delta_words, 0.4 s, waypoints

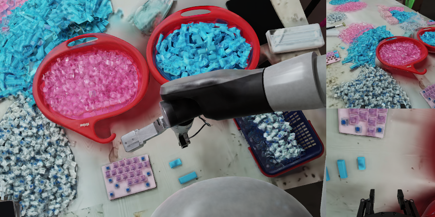R 42 980 221, 0 100 1, -38 -1 92, 45. L -403 804 32, 13 60 79, 99 -2 -15, 69. Camera 1072, 0 96 29, 100 0 0

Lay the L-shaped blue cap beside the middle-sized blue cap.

R right 6 up 68 away 111 tipaway 3 cw 3 tipleft 1 open 1
